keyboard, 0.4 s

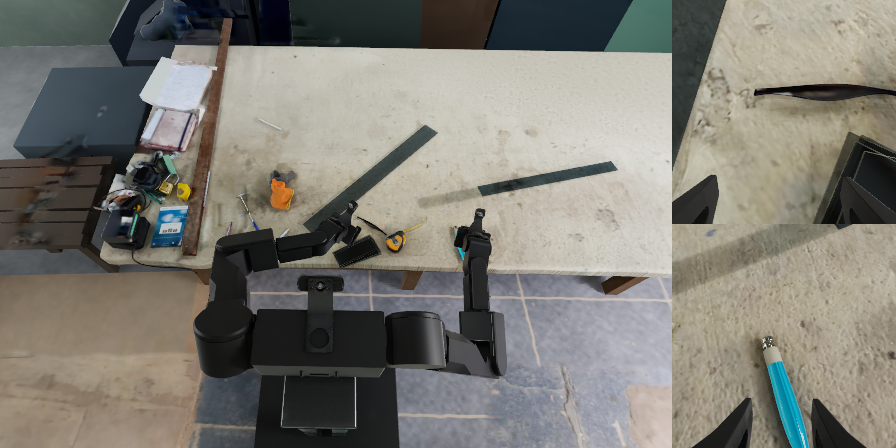R 452 1159 632, 16 71 69, 97 1 -23, 31. L 53 1196 676, 40 75 53, 80 0 -60, 66. Camera 1278, 0 87 50, 100 0 0

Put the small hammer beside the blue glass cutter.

L> a46 f1 w8 q8 x3
